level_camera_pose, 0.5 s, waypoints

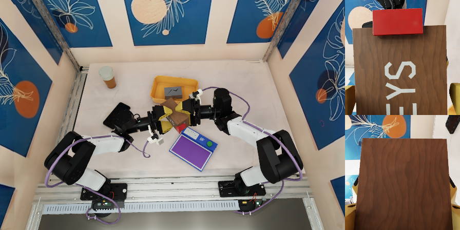R 16 731 434, -100 9 -1, 9 100 -2, 72. L -22 736 417, 98 -7 19, 7 100 -2, 93. Camera 961, -2 86 51, 100 2 0
R504683359400509499509600498072 L494684354598493519507600498093

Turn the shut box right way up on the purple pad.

R504683359400509498509600498061 L495684354598493519507600498066
